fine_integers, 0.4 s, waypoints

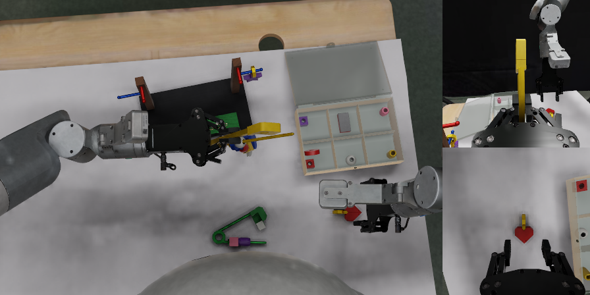R 213 -243 87, 1 28 -96, 99 -12 -2, 44. L 332 -25 226, -6 -99 12, -100 6 -5, 8. Camera 133 11 1190, 19 -2 -98, -8 -100 0
21282,-24335,8677,-21942,-19326,-2877,4370,33212,-2482,22587,10579,-11799,12490,798

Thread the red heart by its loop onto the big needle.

20783,-24782,8084,-21739,-19876,-2870,4378,33202,-2471,22578,10588,-11797,12479,0
